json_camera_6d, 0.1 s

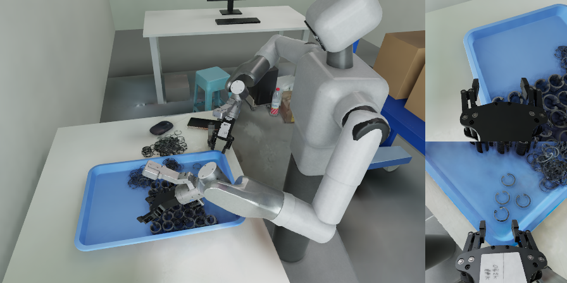R 25 27 1166, -35 94 -5, -87 -30 38, 43. L -201 204 864, -82 39 41, 13 -58 80, 70. Camera 815, 0 -79 -62
{"right": {"position": [0.025, 0.027, 1.166], "rotation": [-0.339, -0.180, -0.923, -0.873, -0.304, 0.380], "gripper": 0.043}, "left": {"position": [-0.201, 0.204, 0.864], "rotation": [-0.553, -0.715, -0.427, 0.128, -0.579, 0.805], "gripper": 0.070}}

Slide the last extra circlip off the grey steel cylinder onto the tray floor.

{"right": {"position": [0.028, 0.023, 1.169], "rotation": [-0.340, -0.179, -0.923, -0.873, -0.306, 0.380], "gripper": 0.041}, "left": {"position": [-0.201, 0.204, 0.864], "rotation": [-0.553, -0.715, -0.427, 0.128, -0.579, 0.805], "gripper": 0.070}}
